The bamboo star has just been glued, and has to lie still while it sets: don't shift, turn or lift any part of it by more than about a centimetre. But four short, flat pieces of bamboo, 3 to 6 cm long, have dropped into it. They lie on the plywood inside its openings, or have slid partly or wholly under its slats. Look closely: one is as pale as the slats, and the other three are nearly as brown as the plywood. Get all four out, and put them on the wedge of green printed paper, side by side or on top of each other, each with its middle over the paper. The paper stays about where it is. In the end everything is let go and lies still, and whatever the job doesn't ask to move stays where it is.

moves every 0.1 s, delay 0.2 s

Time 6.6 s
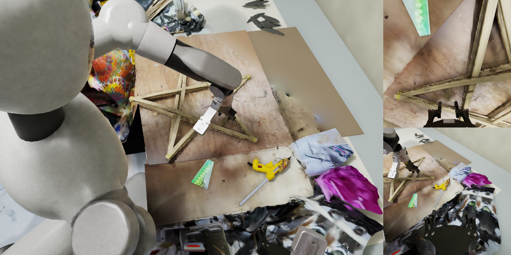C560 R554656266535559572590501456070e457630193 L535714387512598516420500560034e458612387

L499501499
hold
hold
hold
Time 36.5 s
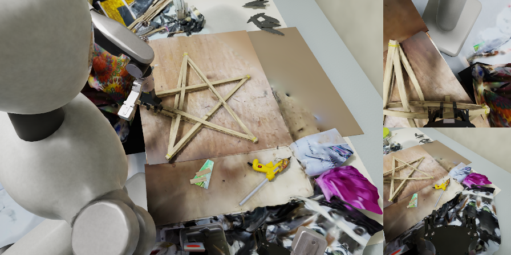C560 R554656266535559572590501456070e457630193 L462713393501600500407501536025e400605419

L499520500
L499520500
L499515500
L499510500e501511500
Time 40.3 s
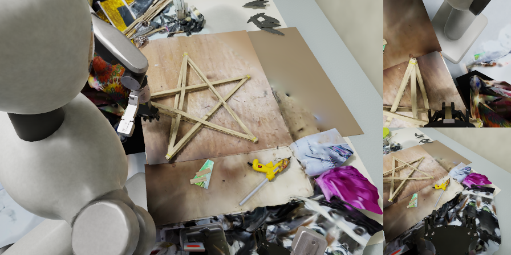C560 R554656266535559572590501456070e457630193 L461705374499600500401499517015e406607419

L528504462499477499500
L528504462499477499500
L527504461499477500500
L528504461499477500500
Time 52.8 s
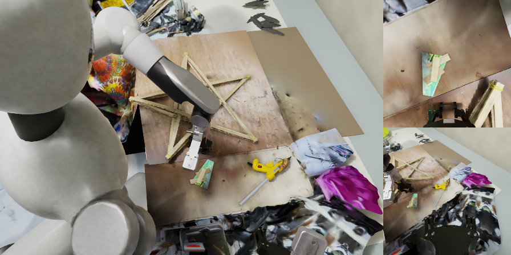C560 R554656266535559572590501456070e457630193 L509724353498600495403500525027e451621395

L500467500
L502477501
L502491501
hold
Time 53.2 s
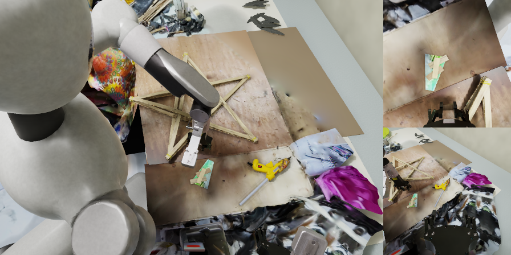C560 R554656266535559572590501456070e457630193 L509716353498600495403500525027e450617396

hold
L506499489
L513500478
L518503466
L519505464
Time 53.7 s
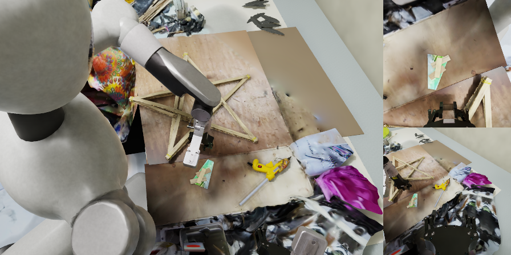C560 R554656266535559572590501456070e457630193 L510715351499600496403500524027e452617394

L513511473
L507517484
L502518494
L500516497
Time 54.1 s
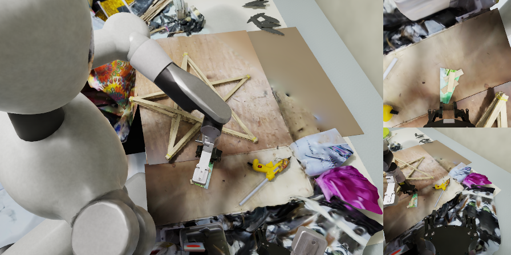C560 R554656266535559572590501456070e457630193 L517718340499600495403500524027e458621385

L500511499
L500508499
L500504499
hold
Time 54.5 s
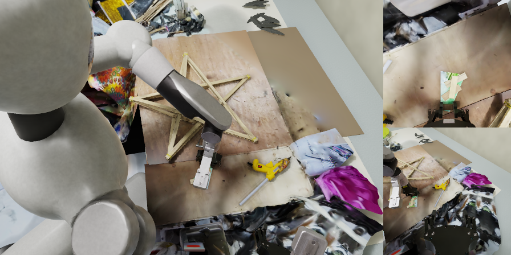C560 R554656266535559572590501456070e457630193 L517724339499600495403500524027e459624382

L500500500500500500514
L500500500500500500507
hold
hold
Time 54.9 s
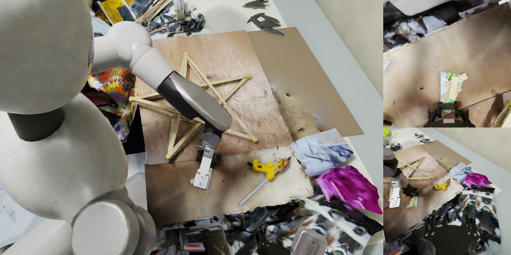C560 R554656266535559572590501456070e457630193 L517724339498600495403500524032e459625382

hold
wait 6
L501496500
L500493500
L496474504500500500535
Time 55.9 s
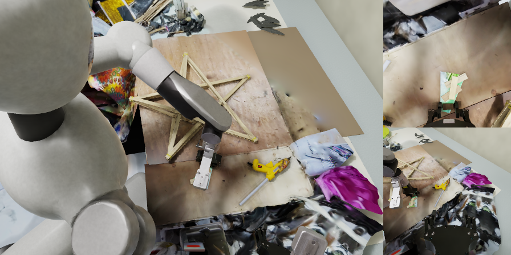C560 R554656266535559572590501456070e457630193 L517724339498600495403500524034e459624383

L492457509500500500535
L493449514500499499524
L491449514500499499507
L492454513
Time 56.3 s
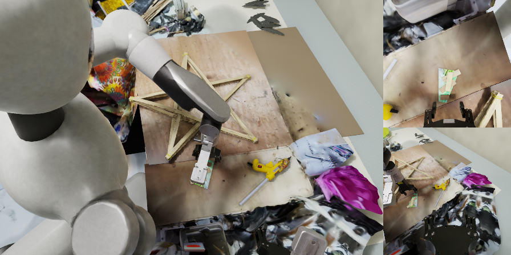C560 R554656266535559572590501456070e457630193 L514713341498600495403499524065e457617387

L494460512
L496472509e493470506
L498480506e496472502
L499490507
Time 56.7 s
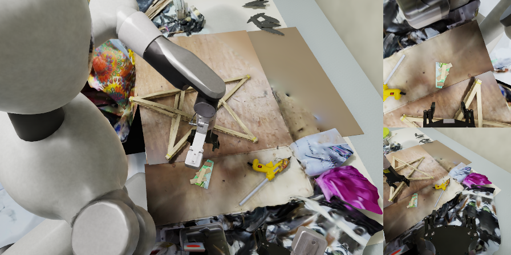C560 R554656266535559572590501456070e457630193 L511696345498600495403500524068e453606394

L499497502
hold
hold
hold
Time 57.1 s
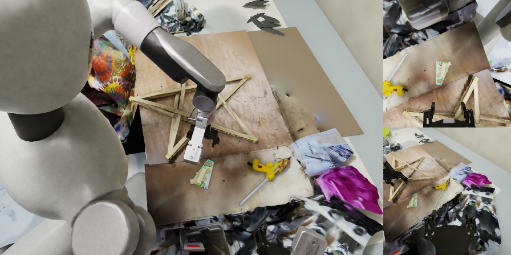C560 R554656266535559572590501456070e457630193 L511692346499600495403500524068e452600394

hold
hold
hold
hold
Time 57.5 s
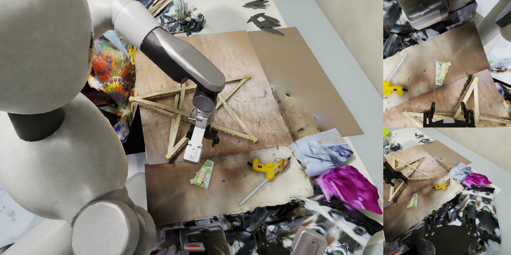C560 R554656266535559572590501456070e457630193 L510692346499600495403500524068e452600394

hold
hold
hold
hold
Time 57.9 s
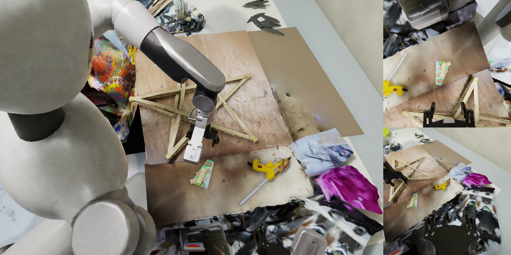C560 R554656266535559572590501456070e457630193 L510692346499600495403500524068e452600394

hold
hold
hold
hold
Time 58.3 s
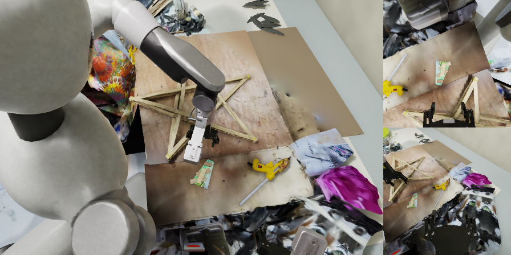C560 R554656266535559572590501456070e457630193 L510692346499600495403500524068e452600394

done
